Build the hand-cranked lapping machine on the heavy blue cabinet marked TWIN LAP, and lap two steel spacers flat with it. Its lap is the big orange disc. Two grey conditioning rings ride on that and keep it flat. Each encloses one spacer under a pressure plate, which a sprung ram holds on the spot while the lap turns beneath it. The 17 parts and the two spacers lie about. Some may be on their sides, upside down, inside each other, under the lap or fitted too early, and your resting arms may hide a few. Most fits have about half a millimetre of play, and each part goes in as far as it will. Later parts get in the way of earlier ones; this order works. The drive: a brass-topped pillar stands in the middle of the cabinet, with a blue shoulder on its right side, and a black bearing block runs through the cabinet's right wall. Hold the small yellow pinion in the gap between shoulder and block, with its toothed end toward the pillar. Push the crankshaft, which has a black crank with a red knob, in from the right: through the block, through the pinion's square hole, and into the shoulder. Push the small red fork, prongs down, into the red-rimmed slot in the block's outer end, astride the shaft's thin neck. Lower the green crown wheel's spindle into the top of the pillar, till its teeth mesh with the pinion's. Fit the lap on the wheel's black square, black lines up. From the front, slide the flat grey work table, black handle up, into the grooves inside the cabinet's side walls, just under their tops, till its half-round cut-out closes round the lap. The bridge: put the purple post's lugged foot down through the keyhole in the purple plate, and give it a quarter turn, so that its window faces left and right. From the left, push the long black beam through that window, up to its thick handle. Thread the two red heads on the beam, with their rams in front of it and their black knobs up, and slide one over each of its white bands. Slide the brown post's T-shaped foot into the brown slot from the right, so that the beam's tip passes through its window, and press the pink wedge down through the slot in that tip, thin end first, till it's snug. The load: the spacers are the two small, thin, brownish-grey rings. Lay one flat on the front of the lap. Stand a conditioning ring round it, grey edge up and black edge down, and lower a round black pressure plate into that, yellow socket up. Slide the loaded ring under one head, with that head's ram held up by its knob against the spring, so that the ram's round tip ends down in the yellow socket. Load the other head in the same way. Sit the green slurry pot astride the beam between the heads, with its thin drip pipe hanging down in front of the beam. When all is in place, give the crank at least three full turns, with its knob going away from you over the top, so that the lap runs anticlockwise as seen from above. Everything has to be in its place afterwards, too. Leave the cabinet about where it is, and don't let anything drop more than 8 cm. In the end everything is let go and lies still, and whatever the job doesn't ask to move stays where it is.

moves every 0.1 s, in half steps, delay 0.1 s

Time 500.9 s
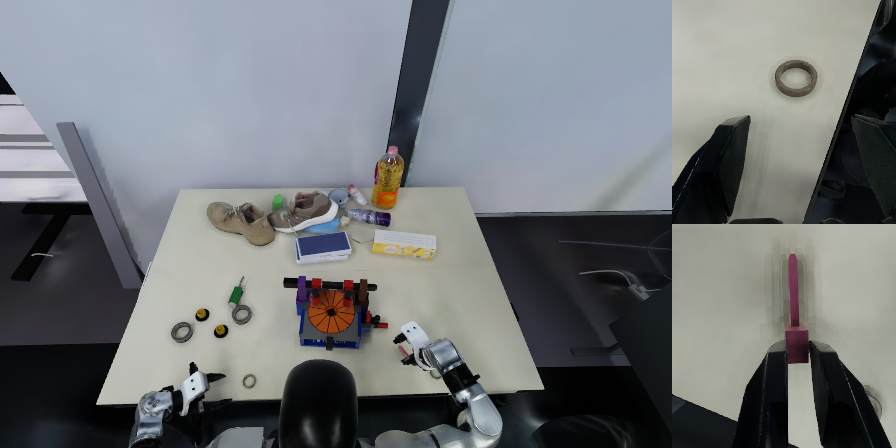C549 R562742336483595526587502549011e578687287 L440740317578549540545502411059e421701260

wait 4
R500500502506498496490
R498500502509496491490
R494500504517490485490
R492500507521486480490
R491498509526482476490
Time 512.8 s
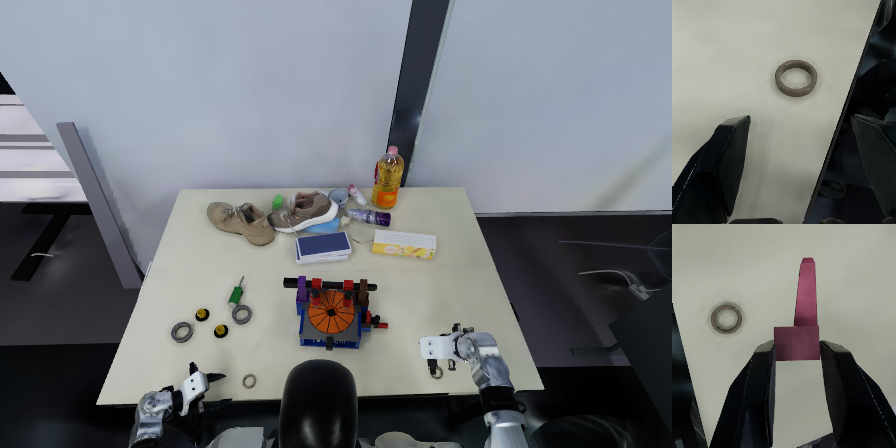C549 R574713336486591538493461592023e577666271 L440740317578549540545502411059e421701260

R493468521516468467490
R494468523516470467490
R491470521514470467490
R490470523514470469490
R491470521514470469490
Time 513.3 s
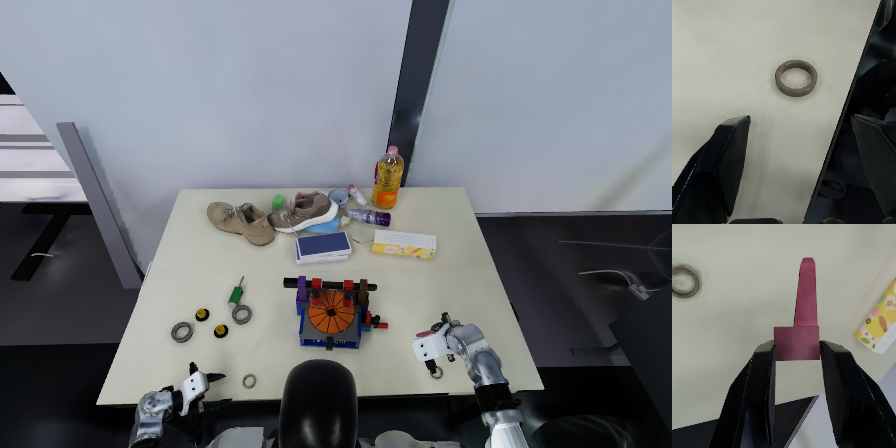C549 R571705341496588547462455581023e578667272 L440740317578549540545502411059e421701260

R493468521516470467490
R494468523516468467490
R492470523516468467490
R490470525514470469490
R492470525514472467490
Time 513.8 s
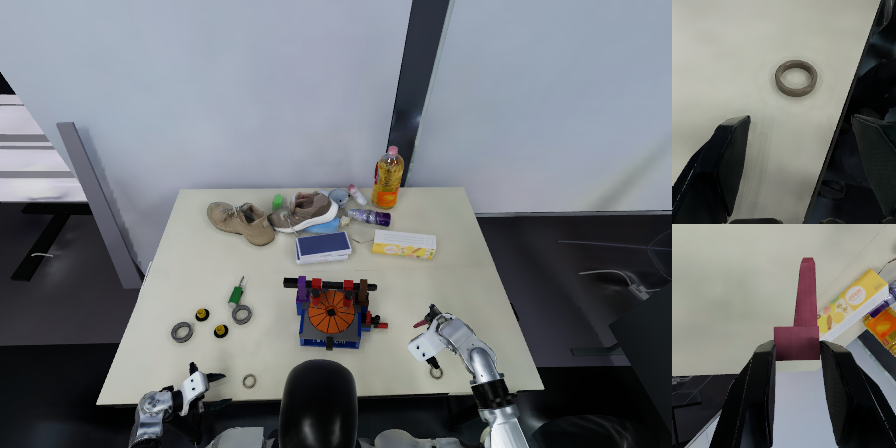C549 R567697346502582558433458561023e578669276 L440740317578549540545502411059e421701260

R484472529514472469490
R484474531514472467490
R473478540514472467490
R465482545514472467490
R455490549512474469490
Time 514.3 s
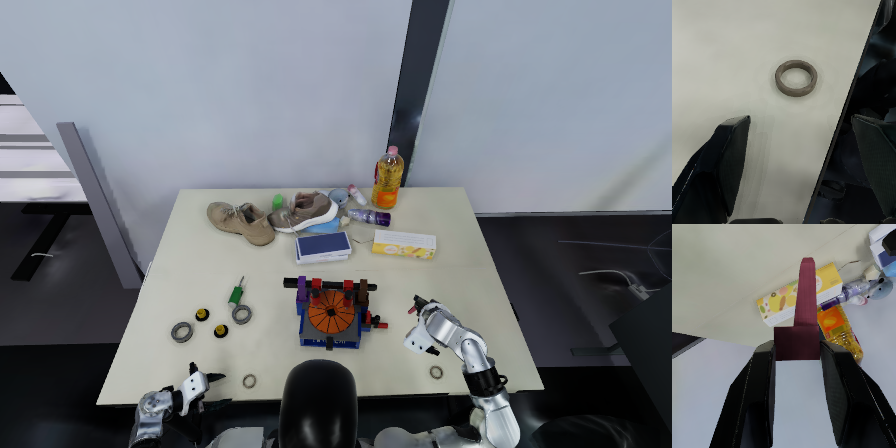C549 R561690352503573568414467540023e578673283 L440740317578549540545502411059e421701260

R456494551510478469490
R465500541506484475490
R465504541506486477490
R459502545507486479490
R451500546507484481490
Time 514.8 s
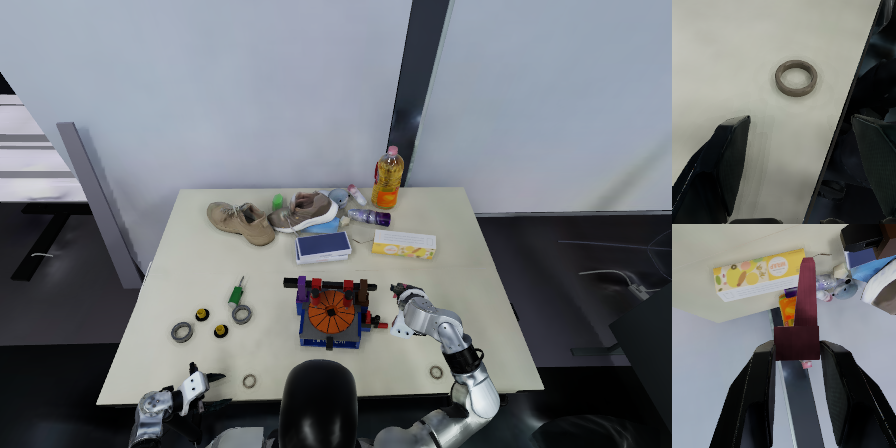C549 R548686363503565576403483518023e573675296 L440740317578549540545502411059e421701260

R465504541507488481490
R470510534505490484490
R474510530503494488490
R476508524503494490490
R483506517501496492490
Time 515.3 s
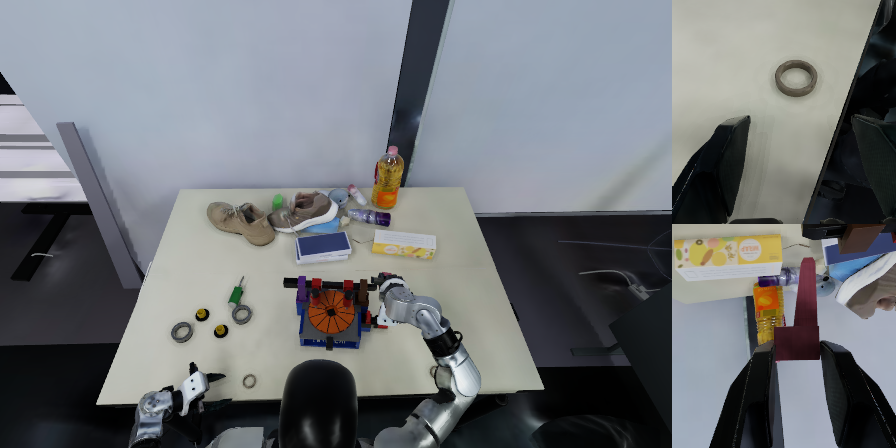C549 R539686371501561579401492508023e567675304 L440740317578549540545502411059e421701260

R487508513502498494490
R489510513502498494490
R487510513502498494490
R489510513502496494490
R491508511
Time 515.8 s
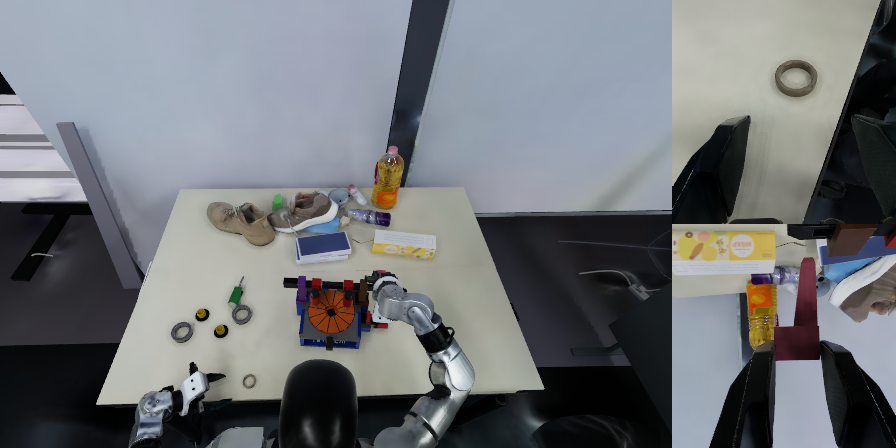C549 R536688373501560580400496505023e565676307 L440740317578549540545502411059e421701260

R494508506
R494512504
R496510502
R498510502
R498506502
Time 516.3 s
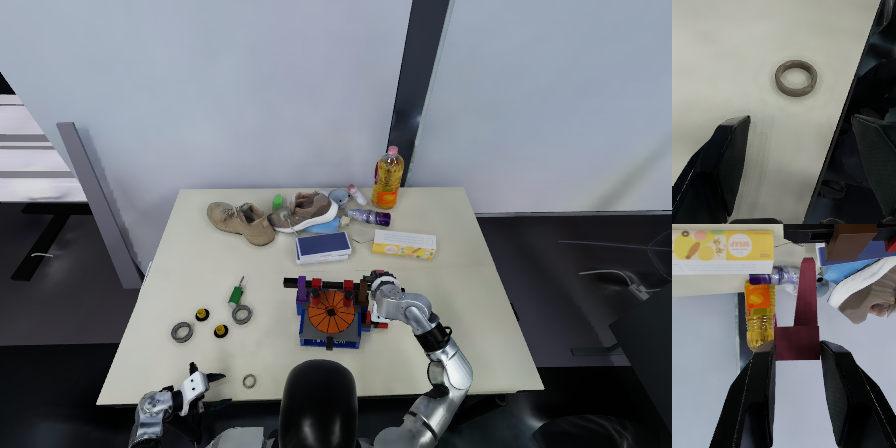C549 R536689374501560580400496504023e564676307 L440740317578549540545502411059e421701260

R498506502
R498506502
R498504502
R500506502
R498506502
R498504502
R500504502
R498504502
R498504502
R500504502
R496506502502500498490
R492508505
R490510505504500496490
R488514505504500494490
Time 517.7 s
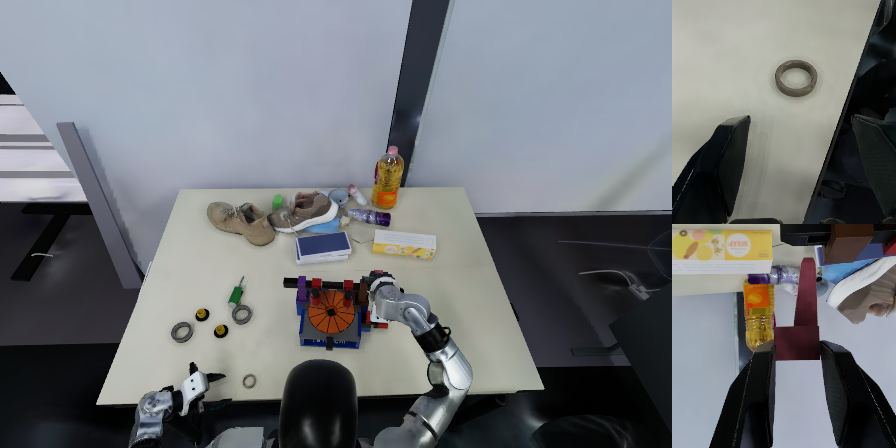C549 R535689374501559581400496504023e564677307 L440740317578549540545502411059e421701260

R492512505504500494490
R494510504
R496508502
R496508502
R496506502
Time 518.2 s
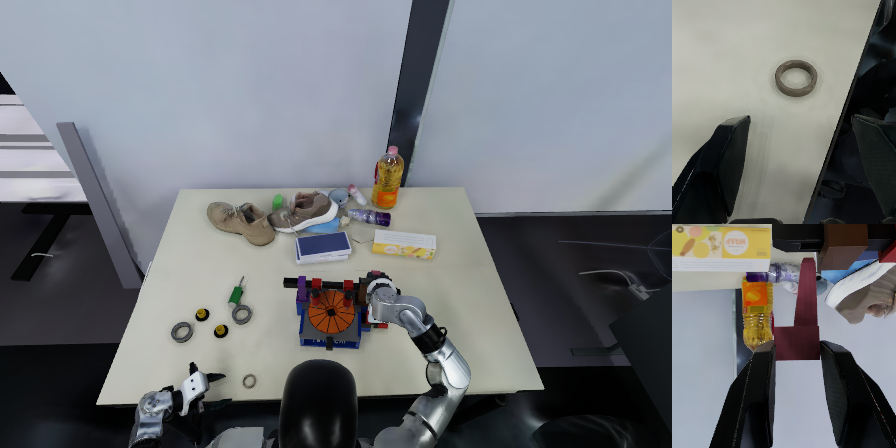C549 R534691375502557582400498504023e564678308 L440740317578549540545502411059e421701260

R498506502
R498506502
R498504502
R498504502
R498506502
R498504502
R498504502
R498504502
R498504502
R498504502
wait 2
